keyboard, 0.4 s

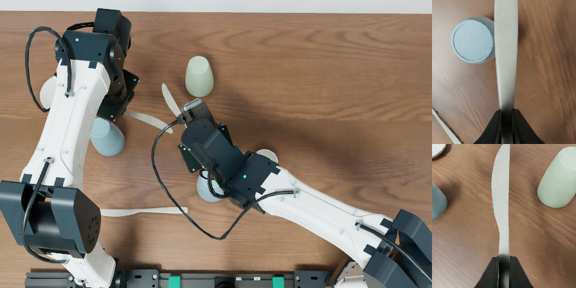R -40 732 286, -39 65 65, 87 3 50, 10. L -200 706 334, -13 98 11, 45 -4 89, 10. Camera 899, 1 94 34, 100 -1 0

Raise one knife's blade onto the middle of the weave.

R> x10 L> d18 s7 k2 q15 l3 x10
